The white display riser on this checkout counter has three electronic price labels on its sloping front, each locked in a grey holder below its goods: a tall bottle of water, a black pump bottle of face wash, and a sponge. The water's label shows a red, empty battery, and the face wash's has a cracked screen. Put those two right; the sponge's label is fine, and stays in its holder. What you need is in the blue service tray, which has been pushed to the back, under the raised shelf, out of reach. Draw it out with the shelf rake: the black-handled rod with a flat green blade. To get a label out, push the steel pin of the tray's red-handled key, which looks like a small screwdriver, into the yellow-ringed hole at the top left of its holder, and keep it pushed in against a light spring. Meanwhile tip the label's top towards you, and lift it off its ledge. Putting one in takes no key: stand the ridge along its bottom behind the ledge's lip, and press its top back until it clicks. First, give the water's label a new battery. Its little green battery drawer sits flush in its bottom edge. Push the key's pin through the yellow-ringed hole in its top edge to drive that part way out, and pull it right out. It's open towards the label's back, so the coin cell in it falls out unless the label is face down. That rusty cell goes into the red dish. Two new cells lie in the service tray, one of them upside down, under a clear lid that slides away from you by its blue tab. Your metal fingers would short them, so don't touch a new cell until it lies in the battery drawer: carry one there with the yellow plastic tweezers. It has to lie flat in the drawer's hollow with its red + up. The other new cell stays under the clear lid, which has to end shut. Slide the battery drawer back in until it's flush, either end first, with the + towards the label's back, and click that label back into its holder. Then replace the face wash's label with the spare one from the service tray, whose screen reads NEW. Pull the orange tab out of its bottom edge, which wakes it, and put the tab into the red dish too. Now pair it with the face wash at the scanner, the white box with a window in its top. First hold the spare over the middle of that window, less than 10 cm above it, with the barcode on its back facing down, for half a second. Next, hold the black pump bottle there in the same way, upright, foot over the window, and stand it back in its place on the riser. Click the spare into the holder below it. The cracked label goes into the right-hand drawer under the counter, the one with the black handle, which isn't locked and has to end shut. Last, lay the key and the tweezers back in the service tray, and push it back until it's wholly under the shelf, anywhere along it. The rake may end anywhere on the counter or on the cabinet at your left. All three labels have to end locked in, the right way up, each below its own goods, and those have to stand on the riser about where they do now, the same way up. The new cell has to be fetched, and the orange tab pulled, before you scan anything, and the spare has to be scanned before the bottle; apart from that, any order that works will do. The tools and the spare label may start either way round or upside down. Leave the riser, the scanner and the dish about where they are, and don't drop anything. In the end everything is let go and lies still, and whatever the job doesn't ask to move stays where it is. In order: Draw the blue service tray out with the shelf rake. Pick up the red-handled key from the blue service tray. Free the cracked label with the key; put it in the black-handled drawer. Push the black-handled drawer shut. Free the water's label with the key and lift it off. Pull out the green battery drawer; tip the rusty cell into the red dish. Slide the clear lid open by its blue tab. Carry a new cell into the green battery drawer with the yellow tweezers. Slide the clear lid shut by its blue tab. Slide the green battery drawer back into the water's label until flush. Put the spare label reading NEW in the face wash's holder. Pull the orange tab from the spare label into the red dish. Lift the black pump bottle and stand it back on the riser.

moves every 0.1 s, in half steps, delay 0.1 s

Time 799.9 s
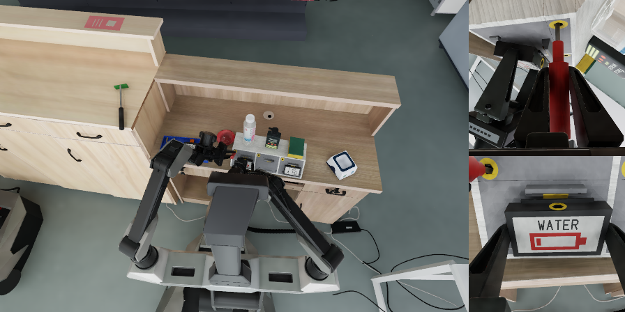C559 R510766399521533592598498478075 L496752404576556532531424558016

R482458481494494500490 L488460457506510505490
R485462489 L489460463513520511490
R492472497 L490468477517526513490
R494482498 L491474489519528512490
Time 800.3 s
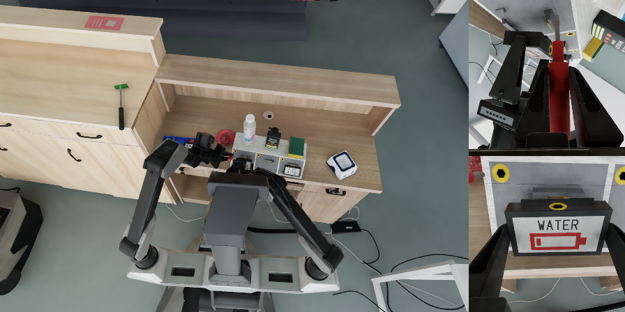C559 R508761397519536591598497481075 L494746397576559528543423548016

R496488498 L490478497519528514490
R496490498 L486476499519528514490
R496488498 L488472499519528512490
R496488498 L486472499519526512490
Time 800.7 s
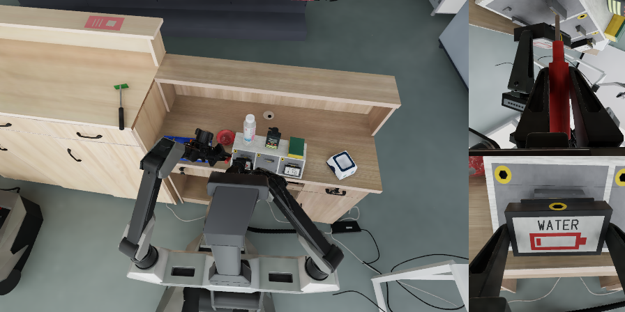C559 R507761397519537591598497481075 L491745396573565520560424527016

R494488502502498498490 L484474497519526514490
R491488507502494494490 L482474497519528514490
R483484513503486488490 L480472498519528514490
R478476522507482485490 L480472500519526514490
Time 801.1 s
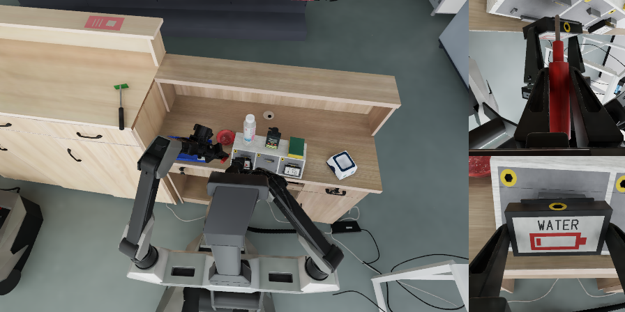C559 R506759398516535592599491486075 L488742394569571514571430503016

R474470526509478483490 L478470500519526514490
R472470526510474479490 L478470498519526514490
R474472524510474477490 L476470498519526514490
R478474524512474479490 L478470496519528516490
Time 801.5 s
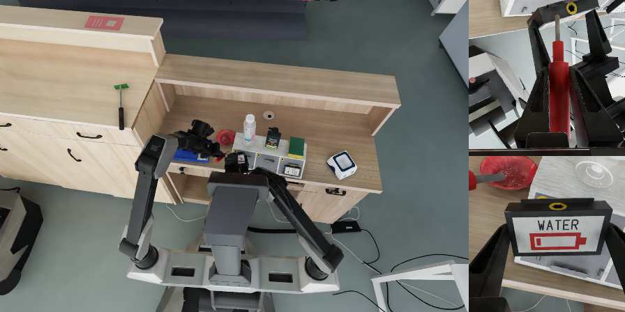C559 R499752402502528596597477504075 L483739393563577510577439480016

R482474522512474479490 L476470498519528516490
R484472519512474479490 L478468498519528514490
R487476517512474477490 L476468498519526514490
R489478517512474477490 L476468498519526514490
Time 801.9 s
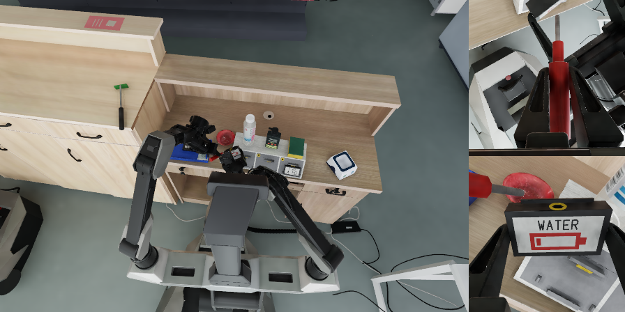C559 R494748404488522597591462520075 L479736393557582508577451459016

R493478517512474479490 L476466498519528514490
R495478514512476479490 L474466498519528514490
R495480514514476477490 L474466498519528514490
R495482512514474477490 L474466496517528515490
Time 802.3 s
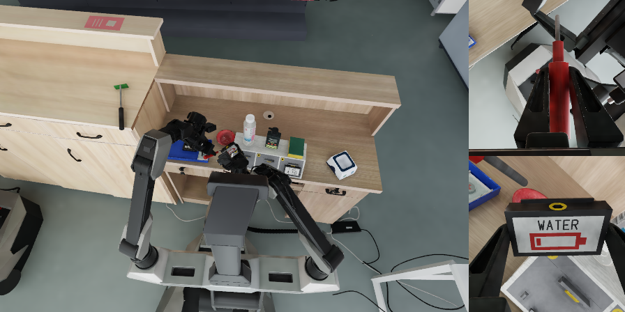C559 R490744407470517594575443534075 L473731392548587508570468436016

R497486512512474479490 L486474501515526513490
R499488512512476479490 L498482506513524511490
R501488512510480481490 L513492511509512507490
R503492510509486487490 L521504508
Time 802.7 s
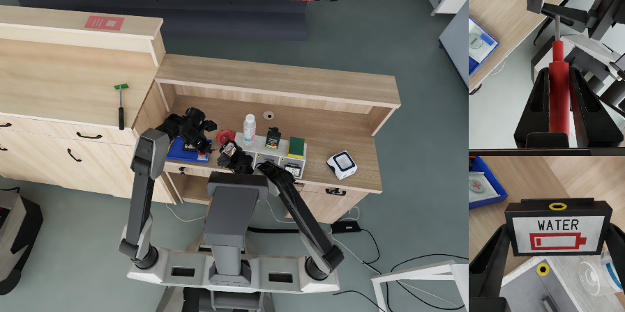C559 R488743408455515588558430542075 L471728394542590510562480424016

R505492510507490491490 L522504504
R505492508505492492490 L518502505
R503492508505494494490 L516500505
R501490508511486487490 L516500505
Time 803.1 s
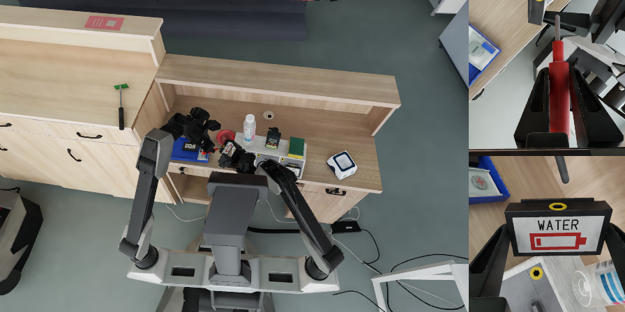C559 R488742408450516585550425543075 L474729395541590510562480424016

R499492508514476481490 L516500503
R505494510514474479490 L512498501
R507494511516476479490 L508496497
R507492509516478481490 L504494496
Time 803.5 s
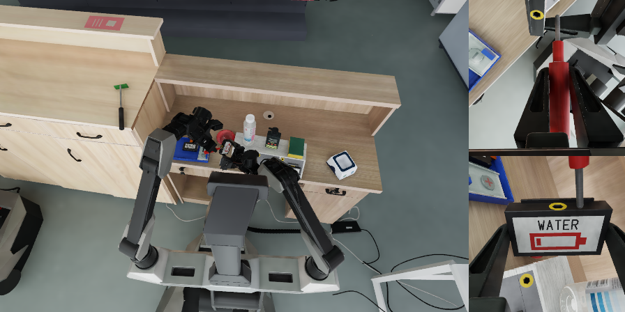C559 R486742408436516575529415543075 L475730396541590510562480424016

R507494507515480483490 L504494496
R509494509509488491490 L504494496
R509492509 L504494496
R507494507 L502496496
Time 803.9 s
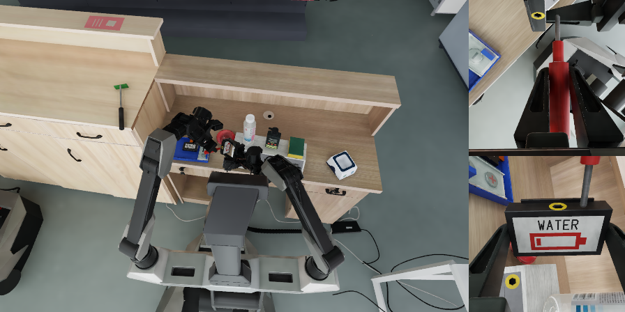C559 R487742408430517570519411540075 L476730396541590510561480424016

R502496504 L502496498
R502496504
R502496504
R502496504
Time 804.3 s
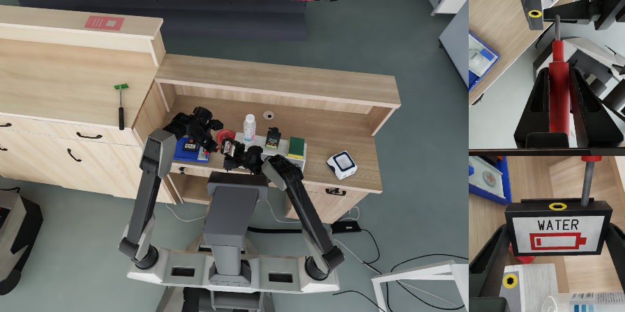C559 R487741409430517570519410540075 L476730396542590510561480423016

R502498502
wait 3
L495506506
L491512511500500498490
L491512513
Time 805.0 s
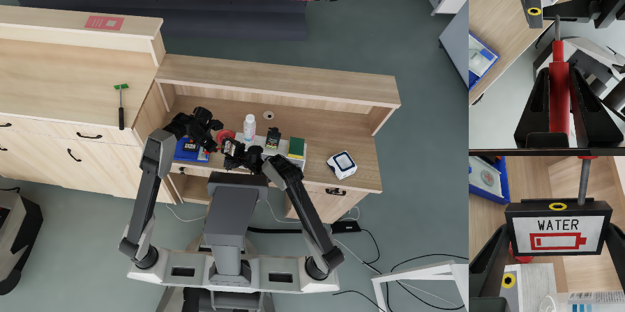C559 R487741409430516570519410540075 L476730396542590510561480423016

L489514513
L491514509
L489514509
L491512509
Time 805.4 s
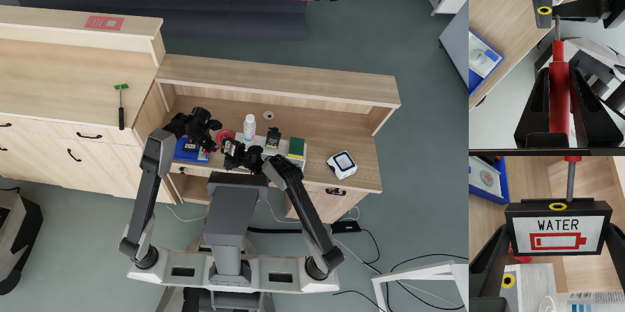C559 R487741409430516570519410540075 L474732398542590510561480423016

L491514509
L495514510
L495510510
L497504508
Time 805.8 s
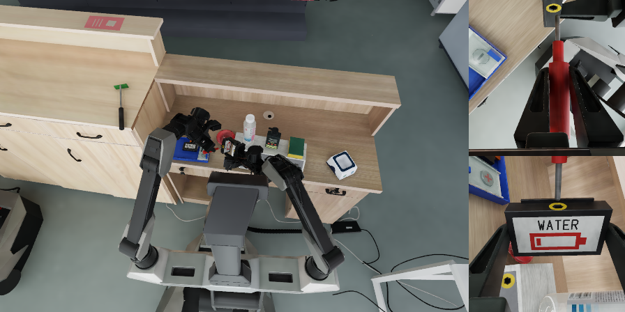C559 R487741409430516570519410540075 L473734399542590510561480423016

L496500504
hold
hold
L498502502
hold
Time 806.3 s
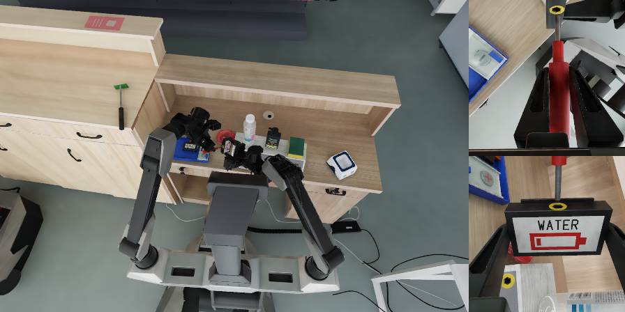C559 R487741409430516570519410540075 L473734399542590510561480423016

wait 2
L502500502
L504500502498500502490
L508502501
L510504503
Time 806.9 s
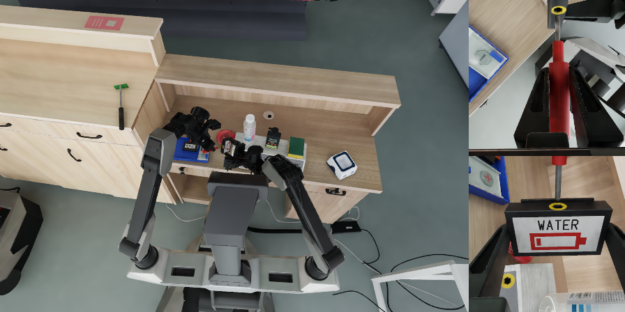C559 R487741409430516570519410540075 L473734400542590509561479424016

L512506503
L514506505
L512504503
L514506505
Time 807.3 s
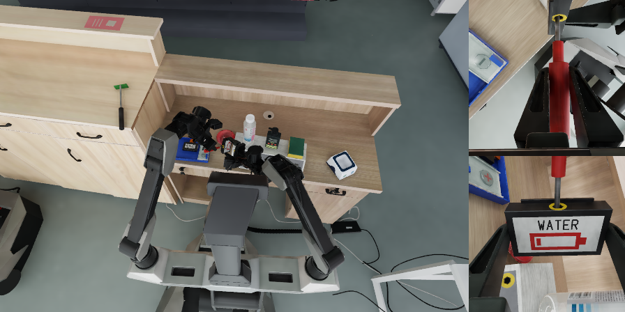C559 R487741409431516570519410540075 L475735401542590509561479424016

L514506505
L514506505
L514506505
L515508507
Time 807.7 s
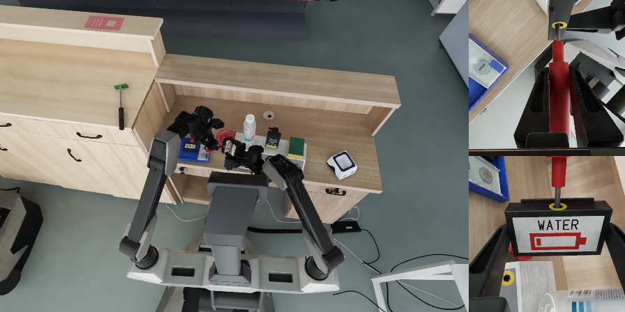C559 R488741409431516571519410540075 L477736402542590509561479424016

L515508507
L510504503
L506502500
hold
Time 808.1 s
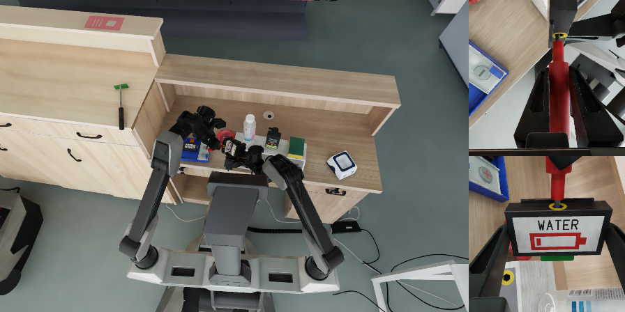C559 R488741409431516570519410540075 L478737403542590509561479424016

hold
hold
hold
hold
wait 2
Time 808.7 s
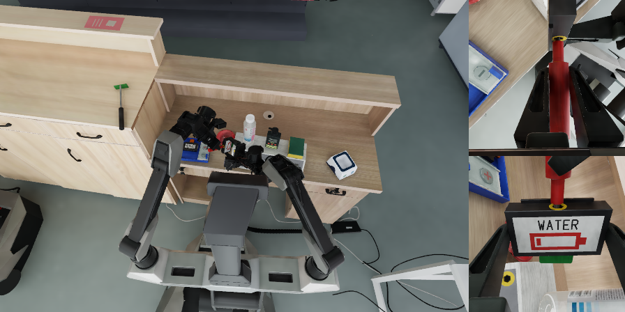C559 R488741409431516570519410540075 L479737403541591509561479424016

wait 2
L490494495
L477488490
L470484482
R504500504 L468482483
L457486483502496500490
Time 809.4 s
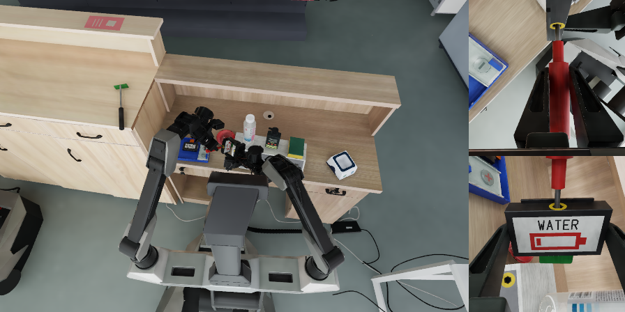C559 R487741409430516570519410540075 L476735400541591509561480423016

L445488486504494500490
L434508507508484499490
L434524529510474501490
L448530526508478501490
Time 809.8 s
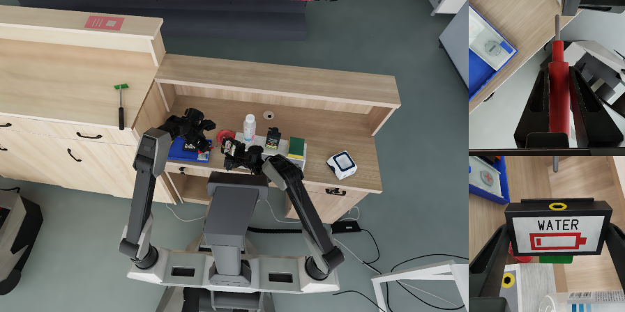C559 R487741409430516570519410540075 L467734400541590517566483427016

R494494498495500506490 L450532526508478501490
R488486497491498515490 L447532534512476501490
R488484499491498515490 L448530532512478501490
R486478499491498517490 L444536531510478501490
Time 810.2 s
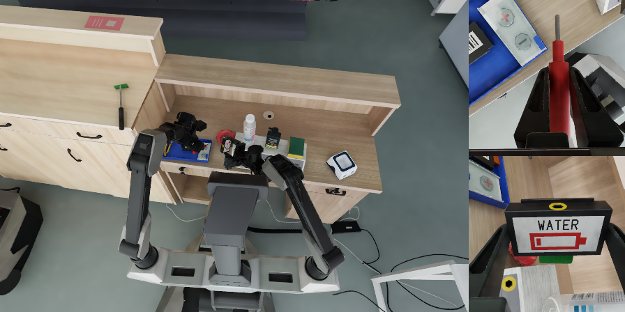C559 R487739409429515569525414544075 L457742407536588530578489438016

R484472497488496523490 L444538533512476499490
R484474497490496521490 L446534530510476501490
R484474499490496521490 L444538529510476501490
R484472497486494525490 L444540533512476499490
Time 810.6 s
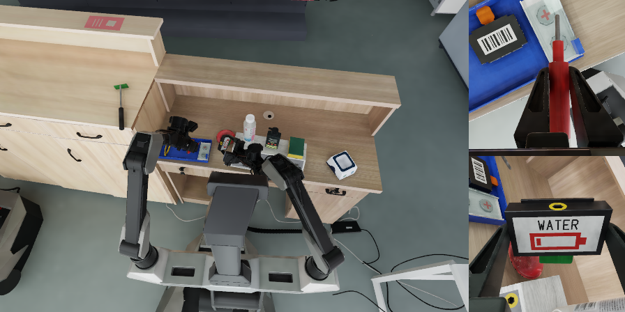C559 R484735409427510567537423551075 L448748414531585543586494450016

R484476497490494521490 L446538528510478501490
R486476499490496519490 L444540527510478501490
R484474499486496523490 L442540533514476499490
R486476497488494521490 L446538528510478499490
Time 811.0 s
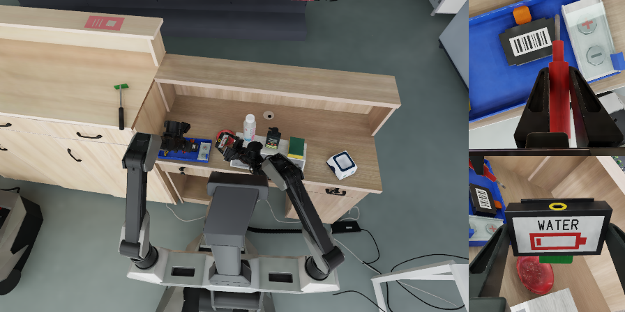C559 R482731410424505565545433559075 L440754419525581554592497461016

R486476497488494521490 L444542525510478501490
R486478499484494521490 L442540529514476501490
R486480499488496519490 L446536525512478499490
R486476499486494521490 L445542521510480499490
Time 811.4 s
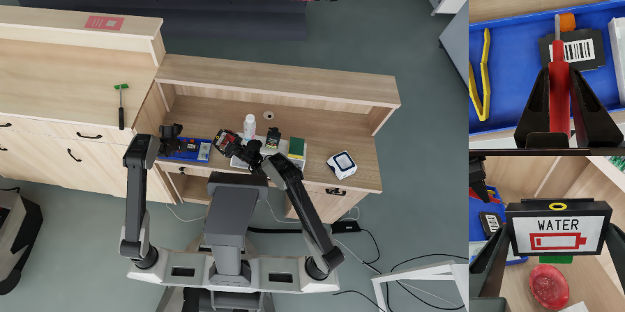C559 R480726410422499562553448567075 L430762425515575565597499477016

R484472497482492528490 L446542523512478499490
R484466499480492530490 L455544516508482499490
R484468501480492530490 L466544507504488500490
R484468501480492530490 L480538506502494500490
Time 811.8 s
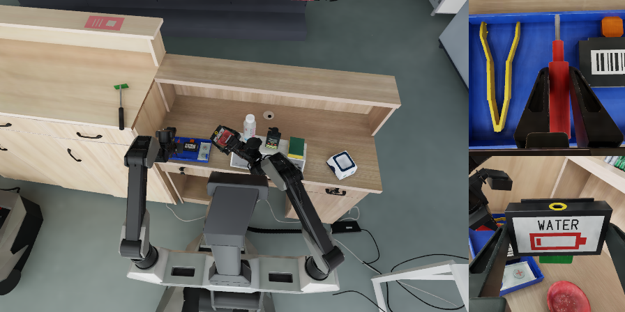C559 R477718410420491559559470575075 L423769429509570571599500488016

R486468503480492530490 L486534505
R486472503478492530490 L490528503502498502515
R488472503478492530490 L492518505502498502515
R490472505480492530490 L494498500500500500513
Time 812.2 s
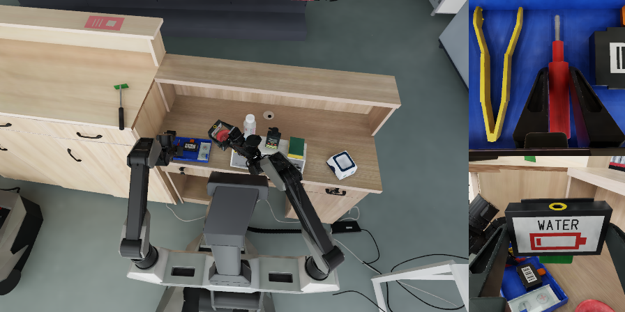C559 R476711411420483557559492580075 L422774429508570571599500489022

R493470507480494530490 L498480496
R495472506480494530490 L503452494498504494521
R493476507480494528490 L510428497499506488521
R494488504487496517490 L506438502501504490512
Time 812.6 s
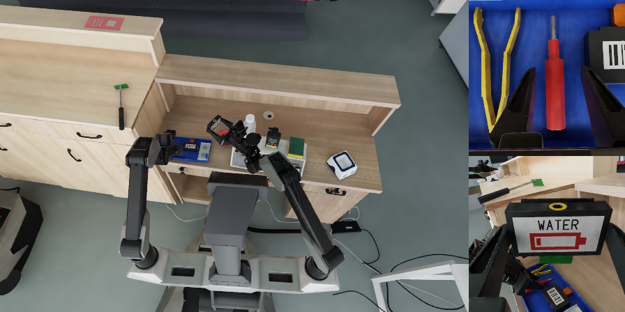C559 R475703413422472557553519582075 L424768428512571570599496486048

R494492502489496515490 L510442501499506488500
R496488504486494519490 L520444496495510482500
R494486504486494519490 L522436502498510480500
R496486504486494521490 L523422506502510480500
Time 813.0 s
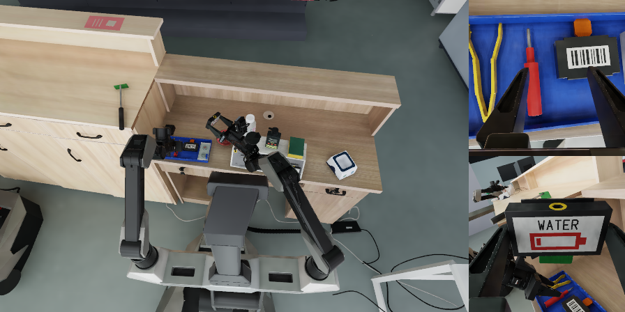C559 R475700414424468557547533582075 L429757427525570567597485480049

R496486504486494521490 L524426498498510478500
R496490504488496519490 L522432496496510480500
R496490504486496519490 L524430498498512480500
R496488504484494521490 L528430494498512478500
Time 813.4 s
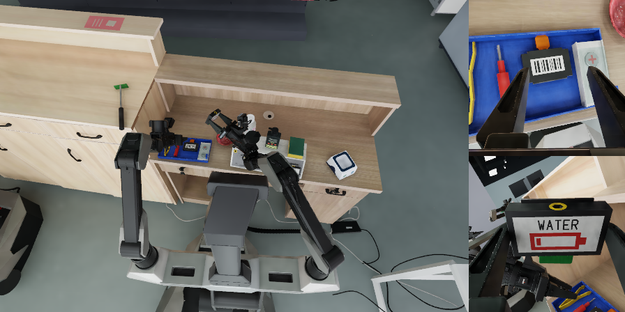C559 R475696415427463558540545580075 L434746425539568562592472474049

R496488504486494519490 L526432494498510480500
R496490504488494519490 L526430494498510480500
R498490504486494521490 L530428494498512478500
R498494504486494519490 L528432494498512480500
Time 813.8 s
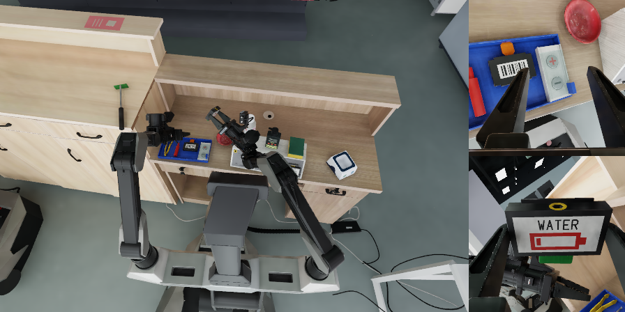C559 R476691417432457559527560575075 L441732423555562556583455467049

R496494504486494519490 L528430494500512480500
R497492506484494521490 L531428491498512478500
R497494506486494519490 L529430492498512480500
R496498504486494519490 L530428494500512480500
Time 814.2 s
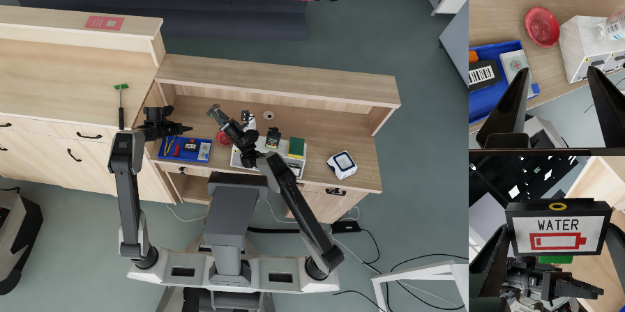C559 R476688418436453561515570570075 L447720420568554549573443462049

R498498504486494519490 L532428493500512478500
R496498504486494519490 L532430493500512478500
R498494504486494519490 L529430492498514480500
R498496504486492521490 L529428492498514478500
